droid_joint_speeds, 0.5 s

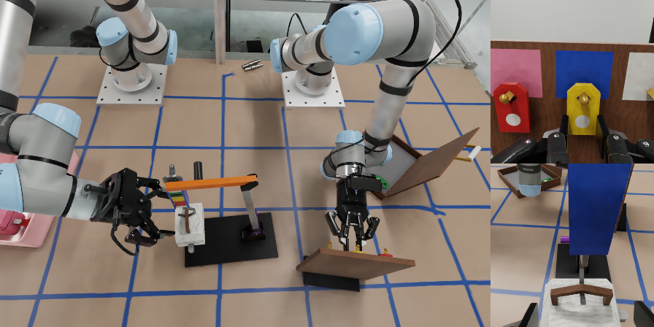R joints 83 -64 87 -101 -41 -108, 645 -113 213, -6 76 -65, 100 8 0, 88. L joints -75 -136 -115 63 67 2, 727 321 171, 98 -14 -14, -15 -99 0, 29. Camera 866 12 838, -50 7 -86, 3 100 6

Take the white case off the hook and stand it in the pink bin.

[0.06, 0.04, 0.05, -0.15, 0.01, 0.09, 0.05, 0.05, 0.07, -0.14, 0.05, -0.06, 0.02, 0.49]
